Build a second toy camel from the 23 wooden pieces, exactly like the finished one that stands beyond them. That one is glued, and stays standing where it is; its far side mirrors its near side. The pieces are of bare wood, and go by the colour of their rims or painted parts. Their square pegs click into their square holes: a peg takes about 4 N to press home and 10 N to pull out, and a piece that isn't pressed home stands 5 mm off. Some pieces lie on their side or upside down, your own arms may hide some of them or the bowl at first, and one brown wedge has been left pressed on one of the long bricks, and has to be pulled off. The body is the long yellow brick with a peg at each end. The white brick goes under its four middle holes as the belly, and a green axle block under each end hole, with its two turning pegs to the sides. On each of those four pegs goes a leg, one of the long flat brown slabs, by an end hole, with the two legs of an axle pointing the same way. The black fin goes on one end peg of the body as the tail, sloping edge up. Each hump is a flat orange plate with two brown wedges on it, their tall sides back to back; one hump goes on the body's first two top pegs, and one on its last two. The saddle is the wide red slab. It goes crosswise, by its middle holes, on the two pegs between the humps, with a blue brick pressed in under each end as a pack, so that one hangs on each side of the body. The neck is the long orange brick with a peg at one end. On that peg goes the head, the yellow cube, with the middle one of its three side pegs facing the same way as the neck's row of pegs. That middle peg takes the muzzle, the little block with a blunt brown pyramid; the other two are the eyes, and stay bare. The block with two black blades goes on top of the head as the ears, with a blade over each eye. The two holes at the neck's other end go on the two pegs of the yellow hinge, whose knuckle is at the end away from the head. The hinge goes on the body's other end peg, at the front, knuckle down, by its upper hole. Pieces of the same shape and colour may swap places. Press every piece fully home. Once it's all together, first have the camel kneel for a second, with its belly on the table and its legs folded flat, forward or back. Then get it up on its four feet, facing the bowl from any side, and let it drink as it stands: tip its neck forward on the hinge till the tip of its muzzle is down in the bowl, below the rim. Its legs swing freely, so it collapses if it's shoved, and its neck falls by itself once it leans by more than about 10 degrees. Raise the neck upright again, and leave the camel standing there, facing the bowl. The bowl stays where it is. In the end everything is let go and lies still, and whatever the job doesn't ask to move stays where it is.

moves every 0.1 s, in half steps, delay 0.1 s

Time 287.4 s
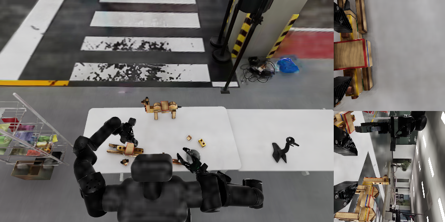C558 R527797353433501574574499567047e611739276 L435831376497600499595503468079e397737324

L543480445493566510500
L542492441493564510500e524478525
L546498437491566509500e528478526
L538504437491566513500
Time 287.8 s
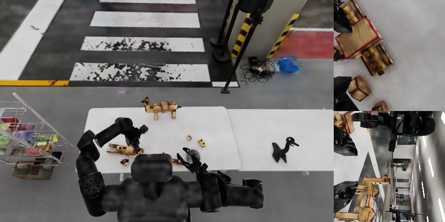C558 R527797353433501574574499567047e611739276 L443828364489599497570505429079e402733329

L540510437491566511500
L538518437491566511500
L534522442493568510500
L525540448493568510500
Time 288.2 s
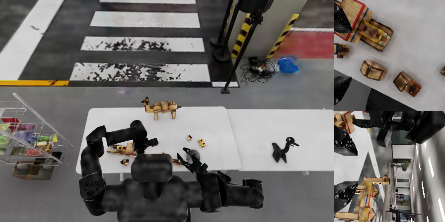C558 R527797353433501574574499567047e611739276 L451831353480598498530504405079e411730334

L517554457491566511500e566464532
L502548474495538508500e550472523
L486536497500512506500
L488520505
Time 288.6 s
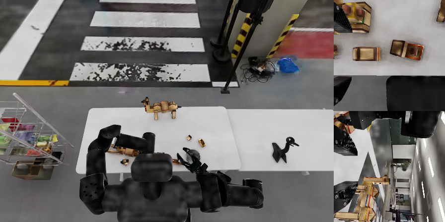C558 R527797353433501574574499567047e611739276 L454840346474597501496500400079e420726338

L500508498
L504502498
hold
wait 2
L500520498500500500476
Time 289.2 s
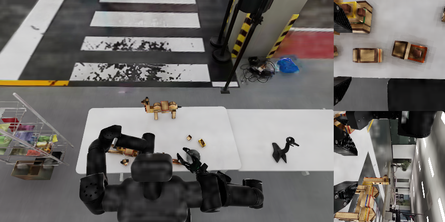C558 R527797353433501574574499567047e611739276 L453842346474596501496500400079e421726338

L496534498500500500476
L492530495498500500482
L494524498500500500493
L496522500
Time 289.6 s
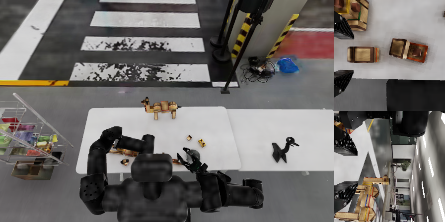C558 R527797353433501574574499567047e611739276 L453847346474597501496500400057e422728338

L496520498e508500501
L496514500e506496502
L494510504
L496512504
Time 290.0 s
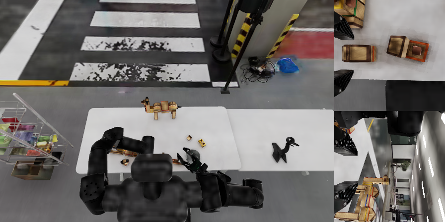C558 R527797353433501574574499567047e611739276 L452850345474597501496500400056e423729337

L498514500
L498512498
L498510498
L500506500
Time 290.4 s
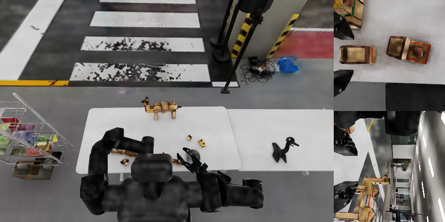C558 R527797353433501574574499567047e611739276 L452852346474597502496501400056e423730337

hold
hold
hold
L500502500500502498460
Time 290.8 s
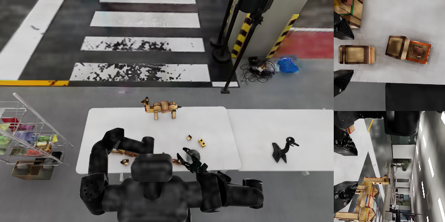C558 R527797353433501574574499567047e611739276 L452853346474597501496501400056e424731337

L500500500500502498460
L496498498500500500469
L498498500500500500487
L500500500500500500486
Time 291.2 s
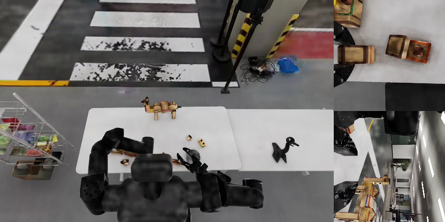C558 R527797353433501574574499567047e611739276 L452853346474597502496500400031e423730337

L500500500500500500486
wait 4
L500486500
L500470500
L496434506
L493408512500502500490
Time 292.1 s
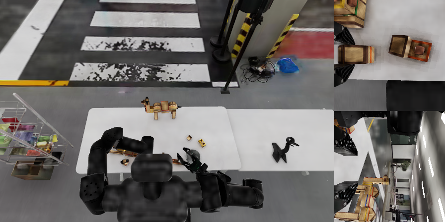C558 R527797353433501574574499567047e611739276 L451849345474597501496500400031e421727338

L470398536502506498490
L447398549502506498490
L418416565502506502490
L408434572502506502490
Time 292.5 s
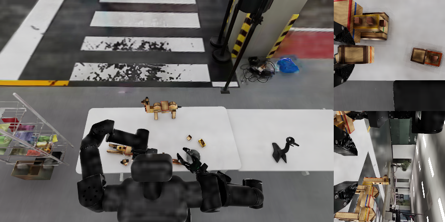C558 R527797353433501574574499567047e611739276 L444830352475597501493499400031e411711340

L395456575502506502490
L391470577502506502490
L390504571500506502490
L392530573500506502490
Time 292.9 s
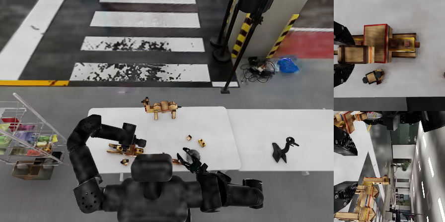C558 R527797353433501574574499567047e611739276 L427822365475597503488500401031e402697337

L430544541
L469546512
L498532498
L498512500
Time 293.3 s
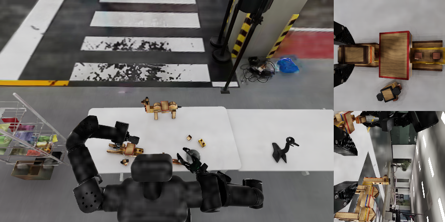C558 R527797353433501574574499567047e611739276 L414830374475597504485500401031e399699336

hold
hold
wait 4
L500506500
L498512500
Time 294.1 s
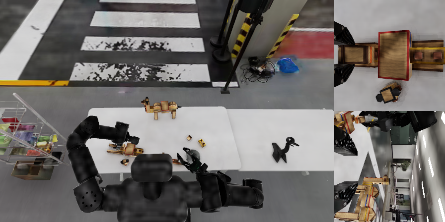C558 R527797353433501574574499567047e611739276 L413831374475597504485500401031e400700336

L498510498
L498508500
L498508500
L500508500
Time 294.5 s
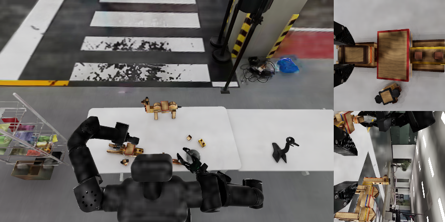C558 R527797353433501574574499567047e611739276 L413833374475597504485500401031e400701336

L504506500
L504502500
L504500500
hold
